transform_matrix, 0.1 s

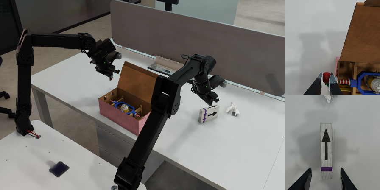R 547 -344 117, 33 -19 -92, -50 -87 0, 39. L 399 116 168, 47 0 -88, -3 -100 -1, 11. Camera -411 -663 833, 67 48 -57, 58 -81 0
right matrix: 0.800 -0.499 0.334 0.547 -0.461 -0.867 -0.189 -0.344 0.384 -0.003 -0.923 0.117; gripper: 0.039
left matrix: 0.882 -0.026 0.471 0.399 -0.029 -1.000 -0.001 0.116 0.471 -0.013 -0.882 0.168; gripper: 0.011

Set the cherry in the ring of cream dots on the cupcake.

right matrix: 0.800 -0.499 0.333 0.547 -0.461 -0.867 -0.189 -0.344 0.383 -0.002 -0.924 0.117; gripper: 0.040
left matrix: 0.865 -0.007 0.501 0.392 -0.003 -1.000 -0.008 0.094 0.501 0.005 -0.865 0.176; gripper: 0.008
